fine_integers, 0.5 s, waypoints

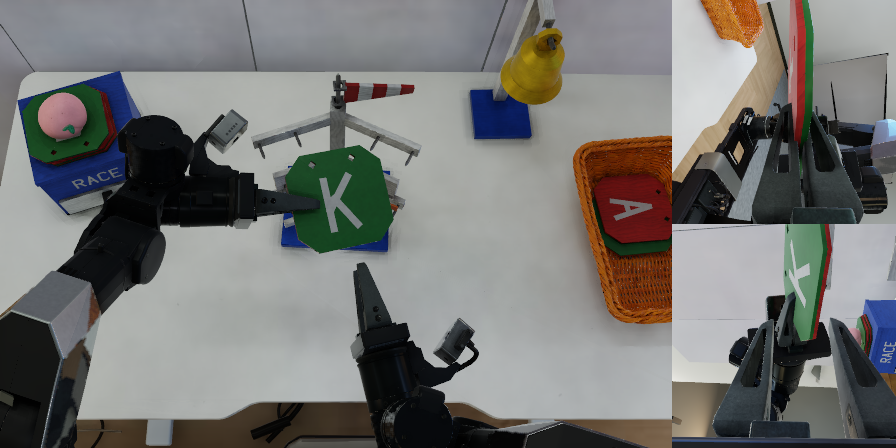R 263 -8 292, 97 23 9, 7 8 -99, 36. L 351 55 303, 4 -98 -18, -26 -18 95, 6. Camera 39 25 1035, 36 0 -93, -1 -100 0
26308,-751,29154,-11976,10172,-10212,3601,35074,5473,30304,17433,-1983,2258,596

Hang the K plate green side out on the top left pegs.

25148,-4249,24888,-17508,7040,-12073,3564,36729,8195,26722,17244,-6385,7772,56
